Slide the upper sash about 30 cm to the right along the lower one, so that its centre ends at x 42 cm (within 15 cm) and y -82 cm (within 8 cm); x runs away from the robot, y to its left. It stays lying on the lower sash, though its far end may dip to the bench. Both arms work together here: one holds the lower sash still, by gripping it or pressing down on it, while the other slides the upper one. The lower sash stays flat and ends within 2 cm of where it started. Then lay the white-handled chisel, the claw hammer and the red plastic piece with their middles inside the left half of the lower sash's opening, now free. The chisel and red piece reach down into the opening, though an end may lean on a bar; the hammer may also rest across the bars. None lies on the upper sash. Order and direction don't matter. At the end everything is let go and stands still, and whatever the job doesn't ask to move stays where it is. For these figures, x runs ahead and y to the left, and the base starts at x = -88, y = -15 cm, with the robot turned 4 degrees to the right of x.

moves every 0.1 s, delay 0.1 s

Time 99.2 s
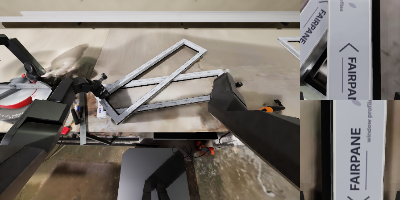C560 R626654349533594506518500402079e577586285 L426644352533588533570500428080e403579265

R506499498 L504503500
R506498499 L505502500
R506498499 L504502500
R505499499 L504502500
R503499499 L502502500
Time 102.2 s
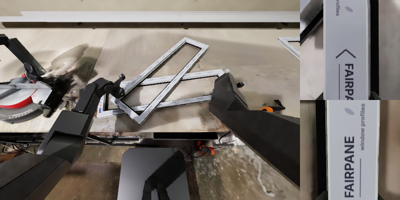C560 R627654349533594506517500401038e578586284 L456643348527591532578499438038e420594259

L545484502505501497490
L547484503505501497490
L549485502505501497490
L547486500504501497490
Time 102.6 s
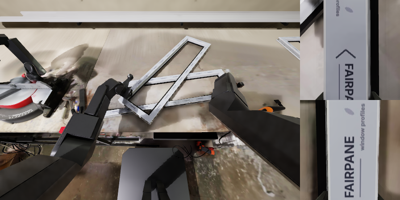C560 R627654349533594506517500401038e578586284 L469643348525591534581500441038e428598259

L548486500504501497490
L549487500504501497490
L547487499504501497490
L548486499504501497490
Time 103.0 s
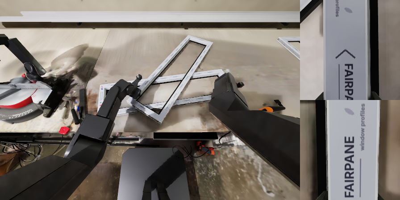C560 R627654349533594506517500401038e578586284 L481643347524591535582500443038e437600259

L549487499504500497490
L547488498504501497490
L549488498504501497490
L548489498503501497490
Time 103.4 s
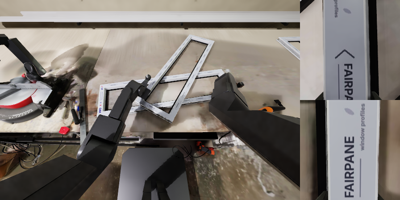C560 R627654349533594506517500401038e578586284 L495642347522590537584502447038e448602259

L547490497502501496490
L547490498503501497490
L549491497503500498490e521497509
L548491496502501497490e518496511
